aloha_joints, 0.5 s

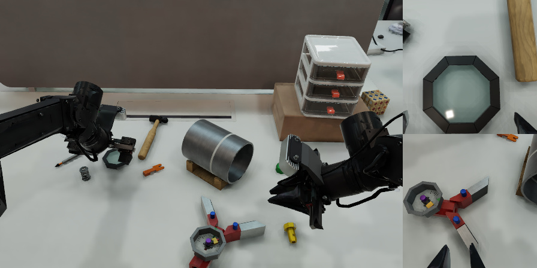R joints 6 95 66 -34 -49 -58, 355 -137 131, 22 77 -60, 96 -27 0, 18. L joints -6 134 112 -37 3 7, 566 229 37, 47 -11 -87, -23 -97 0, 87. Camera -43 1 606, 77 0 -63, 0 -100 0
[-0.105, 2.335, 1.954, -0.652, 0.058, 0.116, 0.99, 0.108, 1.666, 1.156, -0.588, -0.851, -1.011, 0.21]

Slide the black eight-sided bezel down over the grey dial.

[-0.107, 2.428, 2.022, -0.622, 0.050, 0.114, 1.00, 0.108, 1.666, 1.156, -0.588, -0.851, -1.011, 0.20]
